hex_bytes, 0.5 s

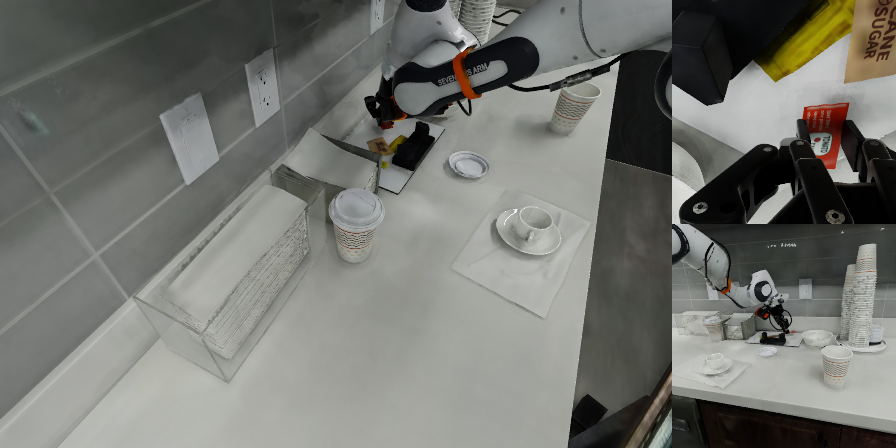R 131 536 843, -7 92 38, -98 1 -20, 28. Camera 576, 0 74 67, 100 -1 0

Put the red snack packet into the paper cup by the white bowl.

7FA8027EF800800800FF6
